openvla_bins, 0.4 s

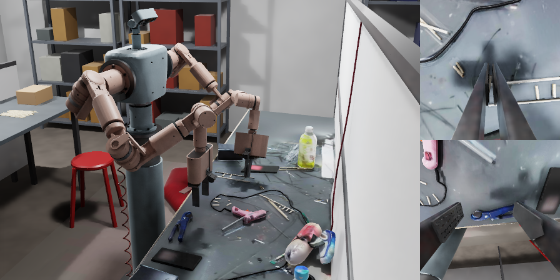R -34 207 1578, 0 94 35, -35 33 -88, 81. L 165 154 1941, -13 99 0, -89 -11 44, 3. Camera 861, 0 -94 -34

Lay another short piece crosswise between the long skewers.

128 128 128 128 128 128 255 99 133 168 131 82 114 0
